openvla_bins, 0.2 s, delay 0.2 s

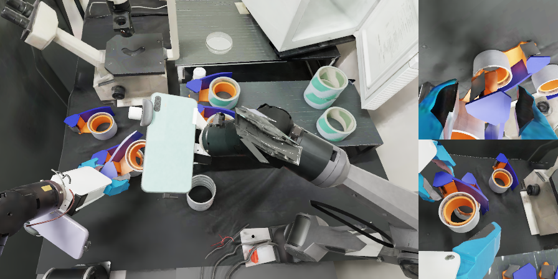R -116 21 529, -67 5 74, 9 -99 14, 109. L -255 90 610, 9 -3 100, -88 -47 6, 57. Camera 714, 7 -47 -88

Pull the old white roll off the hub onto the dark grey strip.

128 128 128 128 128 128 206 128 129 129 128 128 127 45
